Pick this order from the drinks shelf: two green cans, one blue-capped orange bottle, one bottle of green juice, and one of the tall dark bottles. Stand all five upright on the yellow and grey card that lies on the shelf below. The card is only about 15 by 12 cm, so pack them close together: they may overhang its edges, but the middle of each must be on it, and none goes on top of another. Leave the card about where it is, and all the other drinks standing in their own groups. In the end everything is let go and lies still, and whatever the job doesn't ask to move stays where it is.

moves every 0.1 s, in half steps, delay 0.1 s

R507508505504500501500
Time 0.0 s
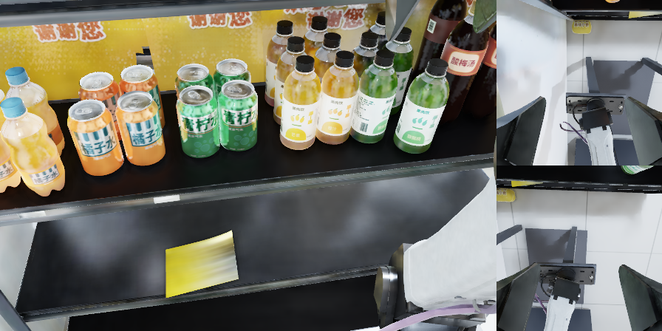C543 R541546349491588547599501517087 L406546326492589545598500518087

R514518512510498501500
R527534522518498503493
R534538533530494504493
R538540544540490506500
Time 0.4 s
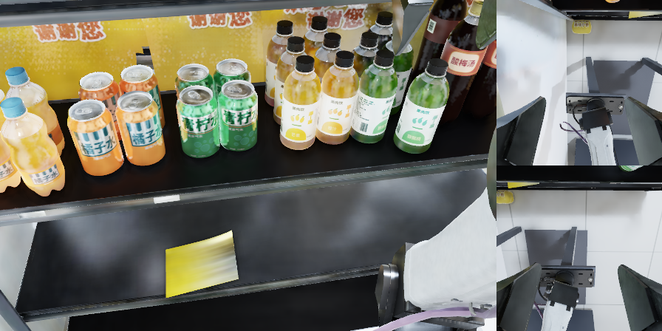C543 R545552350492588547599501514083 L406546326492589545598500518087

R539540554546486505500
R538540560550484505500
R539538564552482504500
R539536562554482502500
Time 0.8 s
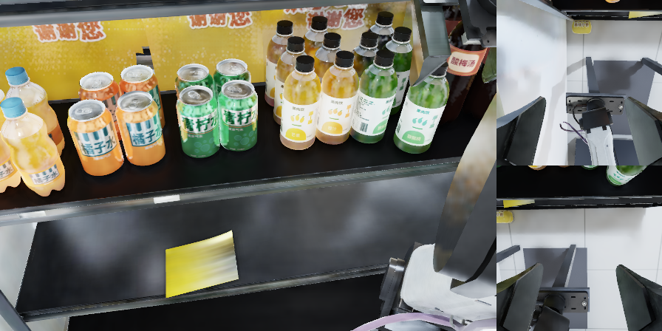C543 R552563353490580559599504512081 L406546326492589545598500518087

R540532560557480500500
R540530558557480500500
R542528557557480498500
R543528551559480499500
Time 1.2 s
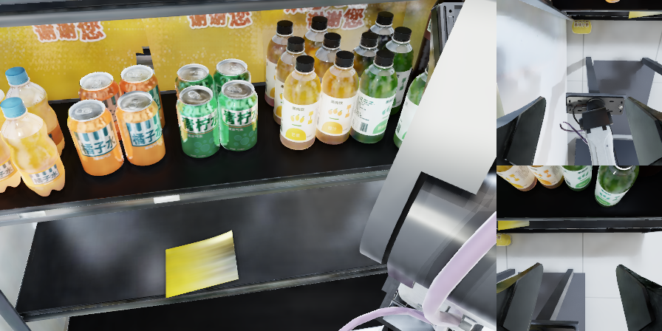C543 R560575358486568572599506514081 L406546326492589545598500518087

R544532547559480499500
R545534541559482501500
R543536537559480499500
R542530530557480498500
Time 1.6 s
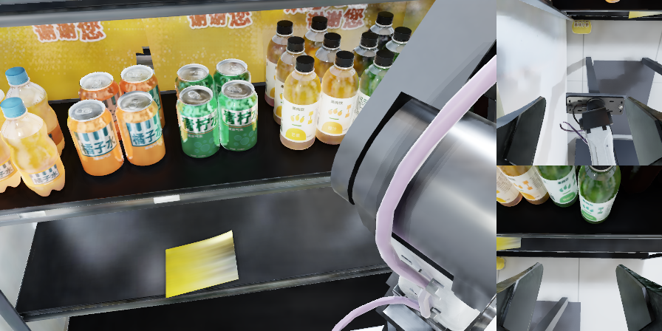C543 R568586362482551584598508516081 L406546326492589545598500518087

R541526526557480496500
R533518523553480494500
R525514520550482493500
R515502524542482490500
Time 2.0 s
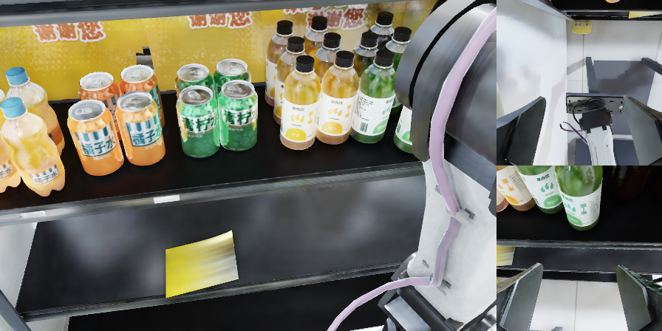C543 R575597364478533592598509520081 L406546326492589545598500518087

R508496527534484491500
R499490536525486492500
R490490541519488495500
R484492540512490498500
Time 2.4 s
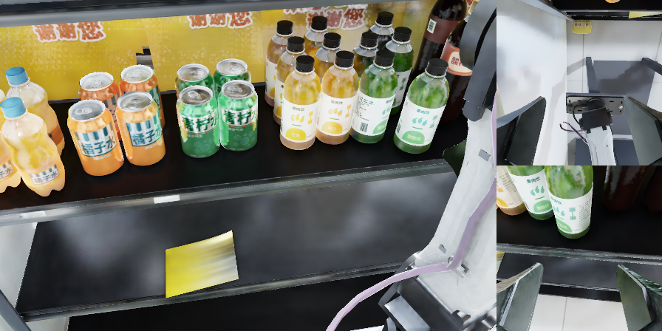C543 R578600367476522594597503524081 L406546326492589545598500518087

R484490528510492499500
R491494523506496501500
R491500519
R489506521
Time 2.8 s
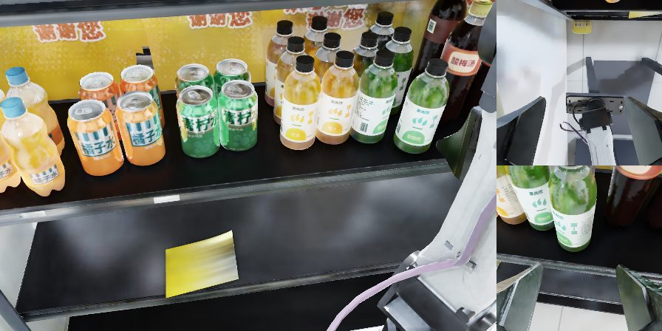C543 R576599372473518595596500527081 L406546326492589545598500518087

R489508519
R489508519
R489508519
R490506513
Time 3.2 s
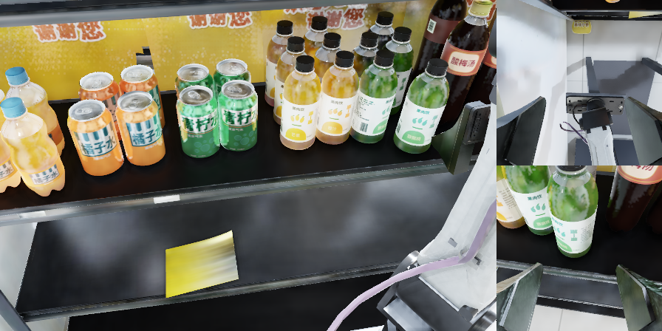C543 R575599374473518595596500528081 L406546326492589545598500518087

R493504507
R493504503
R493504503
R492506501
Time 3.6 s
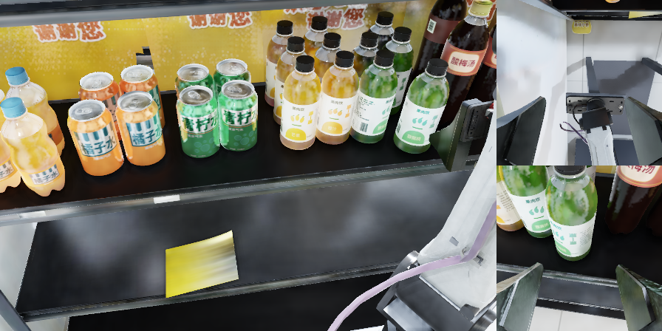C543 R575599376473518595596500527081 L406546326492589545598500518087

R492506501
R492506501
R494504501
hold
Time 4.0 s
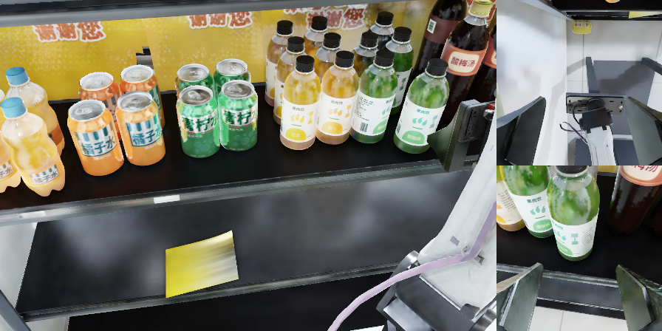C543 R574600376473518594596501528081 L406546326492589545598500518087

hold
hold
hold
R509492520504506501504
R519484537506514501500
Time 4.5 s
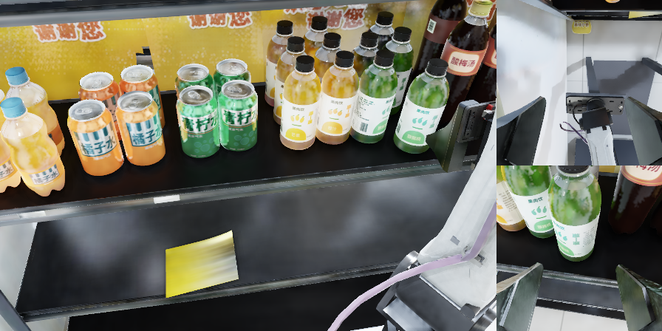C543 R574600376473518595596501528081 L406546326492589545598500518087

R512490556506512501500
R506494568506512499500
R500502567507506497500
R503502563505504493500
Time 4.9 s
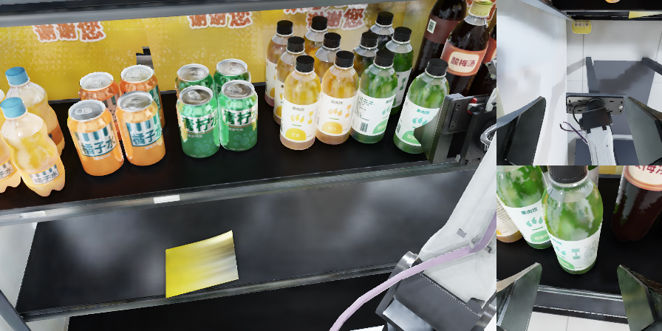C543 R572603383474518595596505526084 L406546326492589545598500518087

R506498557507502491500
R502496553507502491500
R498498544505498491500
R495498536505496493500
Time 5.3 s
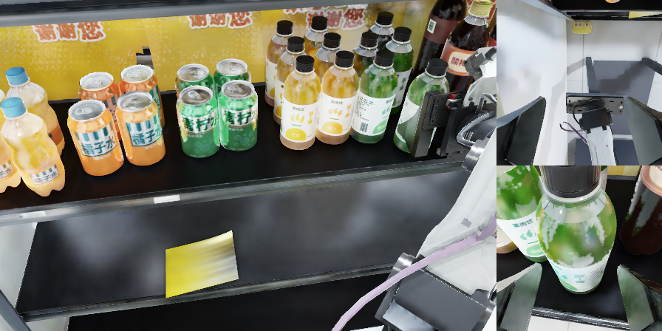C543 R568607390472519594596505528084 L406546326492589545598500518087

R500494524505496493500
R506492515505496493500
R510488514505498493500
R510488514505498493500
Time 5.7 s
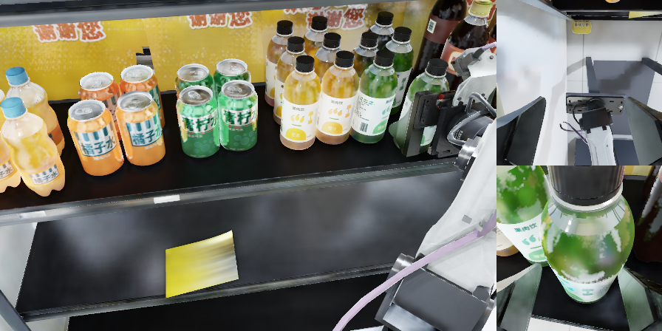C543 R566608392469519593595505530084 L406546326492589545598500518087

R510488512505498493500
R510488512505498493500
R508490511505498493460
R508490511505498493460
R507492507503498494460
R505492507503498494460
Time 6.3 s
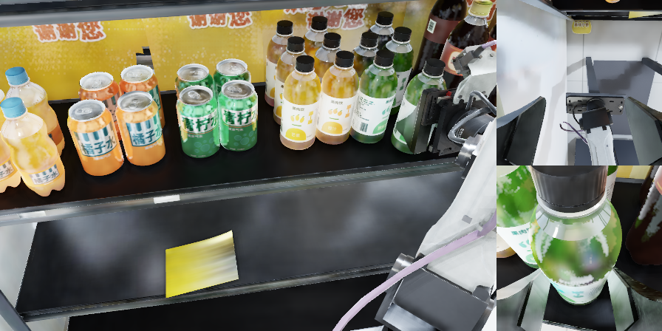C543 R567607393470519593595504530061 L406546326492589545598500518087

R505492505503498496460
R504492503503498496460
R504480501
R502466500
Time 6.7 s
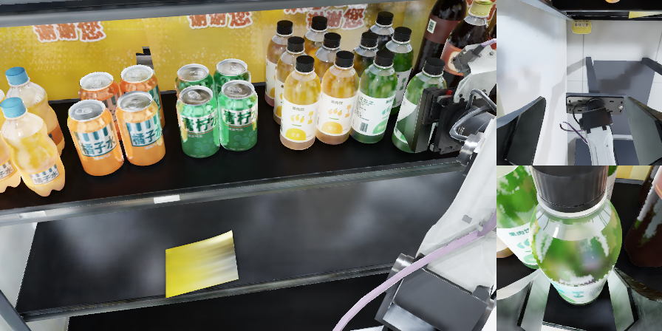C543 R567607393469519593595503531061 L406546326492589545598500518087

R505452495
R505440491
R507442495508500497490
R506450501511500496490
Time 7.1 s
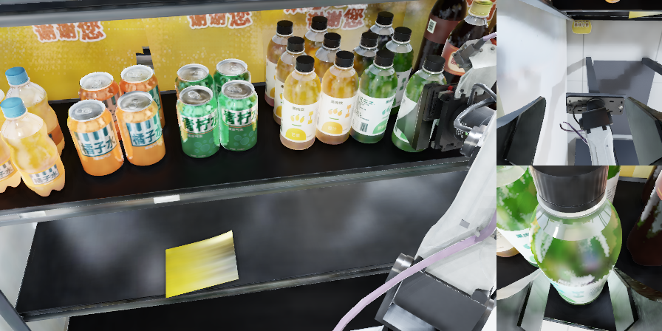C543 R566605392468522592595505532061 L406546326492589545598500518087

R506462503509500495490
R506464501508500497490
R508462503511500496490
R509458505513500494490
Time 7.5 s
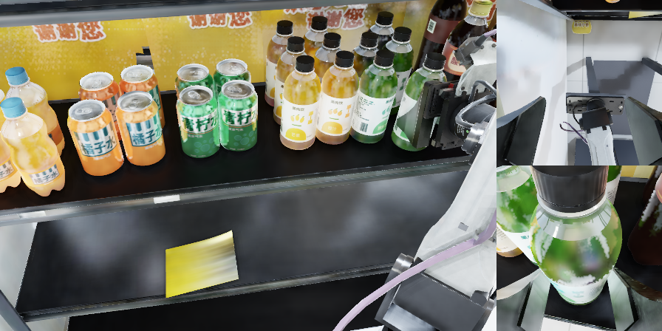C543 R566605392468522592595506532061 L406546326492589545598500518087

R507462505511500494490
R506470503509500495490
R503480505507498497490
R502490502
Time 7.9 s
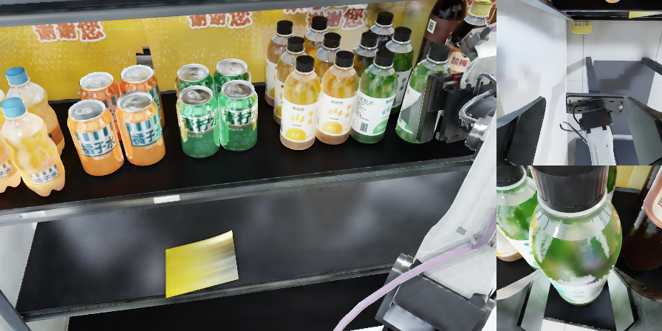C543 R567601392469520593595502532061 L406546326492589545598500517087

R502496502
hold
hold
hold
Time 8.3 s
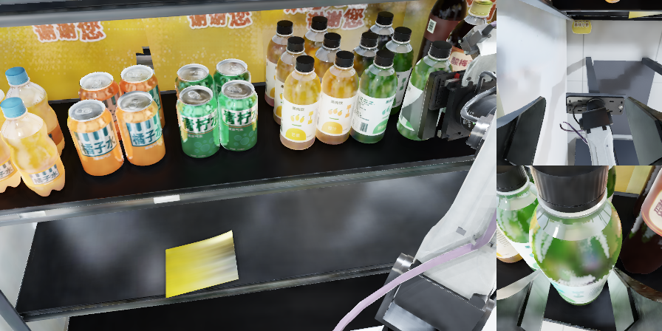C543 R567600392468518593595501532061 L406546326492589545598500517087

hold
hold
hold
R507502483
R511500465
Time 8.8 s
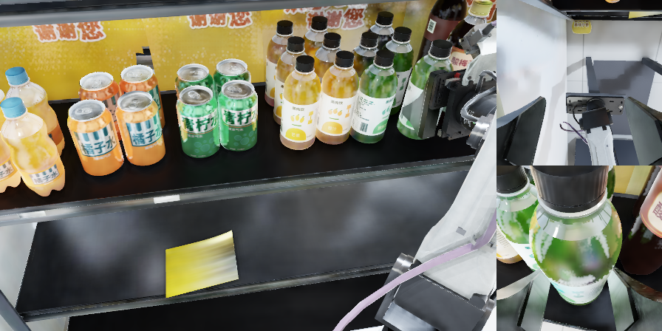C543 R567599392468518593595501532061 L406546326492589545598500517087

R515500452
R506502442
R486510445495498503490
R468520453491496507490
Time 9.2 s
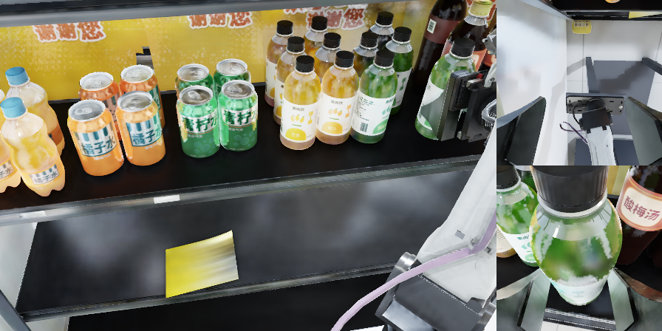C543 R573596388471515595596498529061 L406546326492589545598500517087

R443520459491498507490
R431516464491502507490
R414512467491506505490
R408508476491510505490
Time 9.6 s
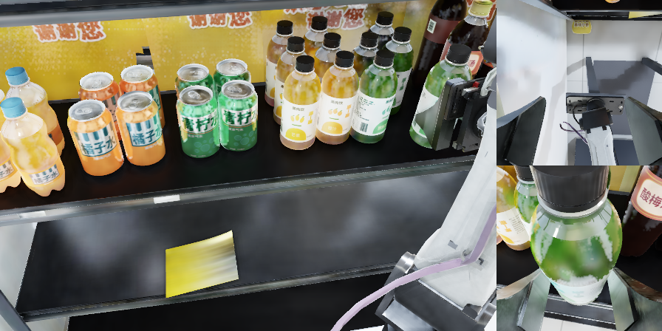C543 R567595382471516594596499530061 L406546326492589545598500517087

R410510483493514505490
R419512484493518505490
R427516489493522505490
R432514492493524503490
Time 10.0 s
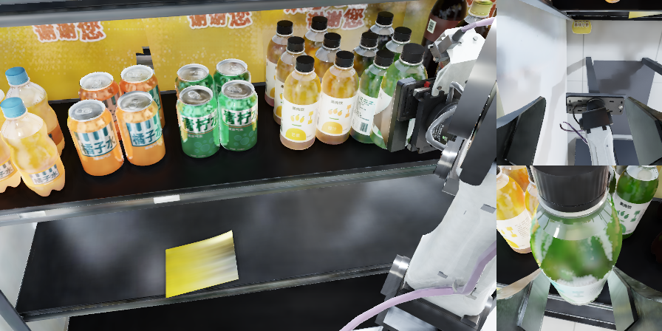C543 R550594380470516594595500531061 L406546326492589545598500517087

R436516493494526501490
R440518493494528501490
R445524490492528503490
R449528488490530503490
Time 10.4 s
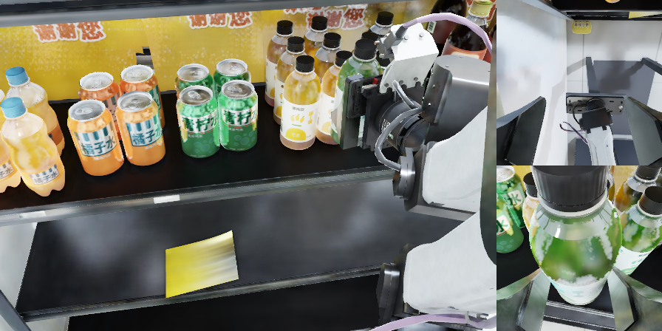C543 R533592379470514594595499531061 L406546326492589545598500517087

R456530485490530501490
R458528484492532499490
R461526478492532497490
R463524474494532497490
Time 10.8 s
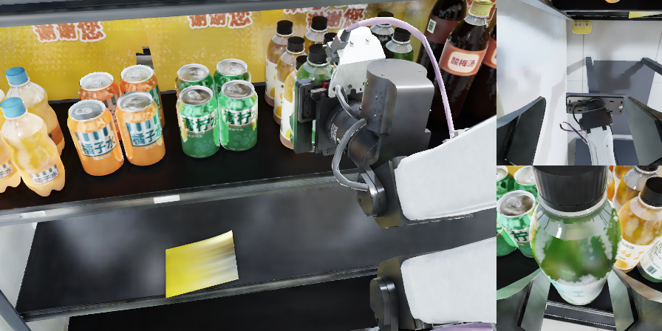C543 R518593378471516594596501529061 L406546326492589545598500517087

R470526467496534497490
R475526464496534497490
R480530457497534495490
R485526453501532496490
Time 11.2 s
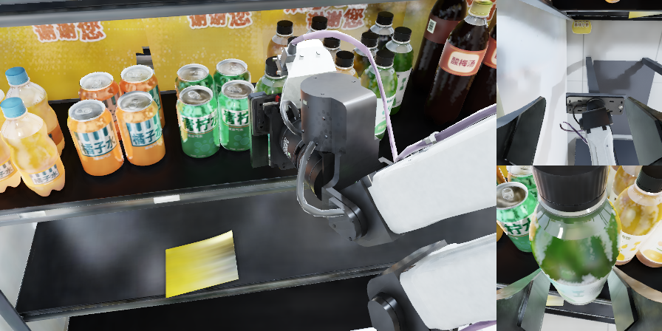C543 R504595372473519594596501528061 L406546326492589545598500517087

R489524450502532498490
R494524447504532499490
R502528444506534499490
R508532443506532499490
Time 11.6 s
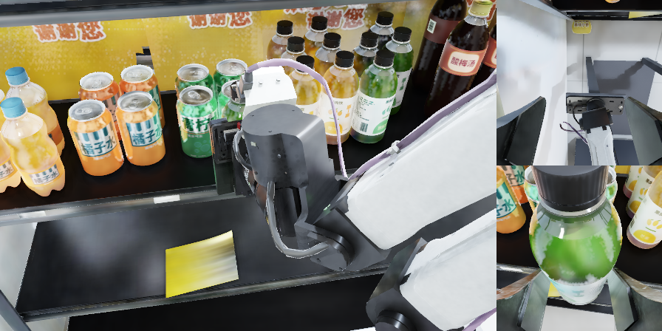C543 R493599362474520595596500526061 L406546326492589545598500517087

R517538456506534499490
R523540469506534499490
R521554481504534499490
R510558489504532501490
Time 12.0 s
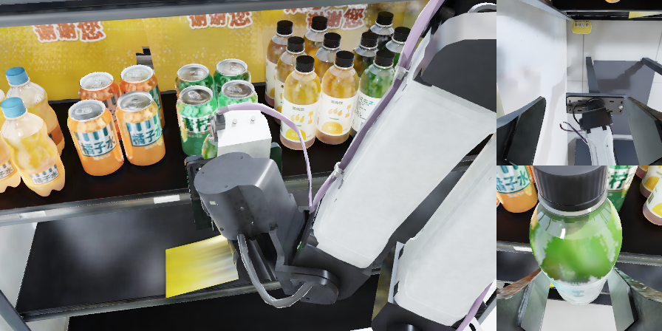C543 R489606354479521595597498522061 L406546326492589545598500517087

R501560494506530503490
R497560495509530505490
R503562496512528504490
R509566495512528502490
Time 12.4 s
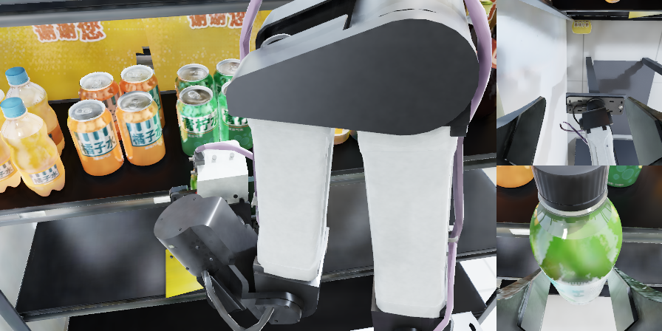C543 R483619352484524596599499517061 L406546326492589545598500517087

R516566498512528500490
R522568499512528498490
R530572500515526496490
R538576500515526492490
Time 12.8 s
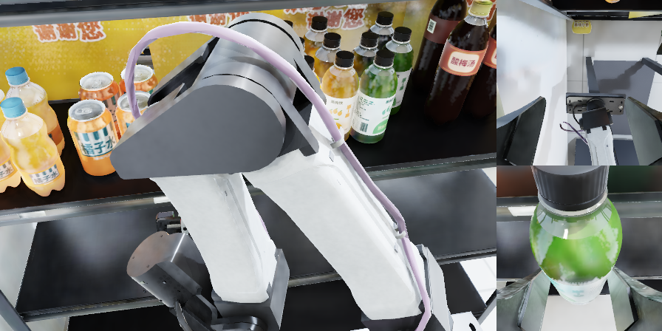C543 R477632352488524596599503512061 L406546326492589545598500517087

R544576502516526488490
R546570507516526488490
R549568513514528488490
R556570518514528484490
